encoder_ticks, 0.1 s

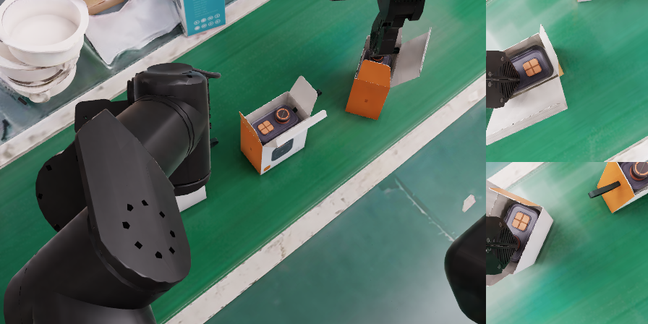R joints 40 -154 -8 -99 -98 30 29, 473 -332 115, 3 0 -100, 83 -55 3, 0. L joints 55 167 40 -94 -134 -20 45, 519 80 115, 8 -2 -100, 82 -57 8, 0. Camera 120 254 954, 35 -28 -89, -62 -78 0
2501,301,1956,919,934,2390,2377,0,2668,3952,2502,973,525,1822,2565,0

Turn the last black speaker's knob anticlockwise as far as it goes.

2483,322,1990,883,1158,2255,2453,0,2698,3985,2563,1008,710,1606,2506,0
